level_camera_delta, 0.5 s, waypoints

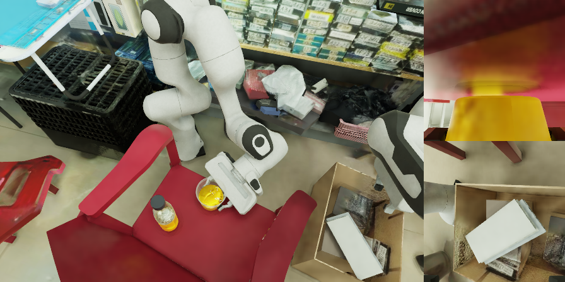R 476 608 216, -9 89 -45, 33 45 83, 78. L 12 714 251, -78 31 -54, 58 2 -82, 66. Camera 997, 1 84 54, 100 -1 0

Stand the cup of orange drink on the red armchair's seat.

R500500500500500500501 L497504502498501499497
